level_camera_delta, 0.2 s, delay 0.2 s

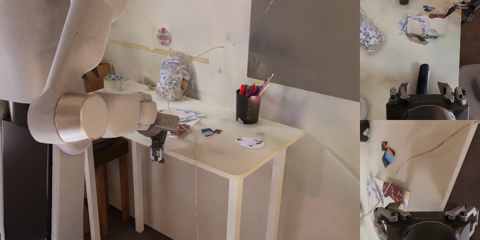R -36 622 1242, 24 71 66, -24 70 -67, 102. L -326 489 1557, 58 77 -29, -44 -1 -90, 63. Camera 596, 0 39 92, 100 0 0

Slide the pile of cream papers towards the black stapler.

R500508503500499499500 L520508490500501500437
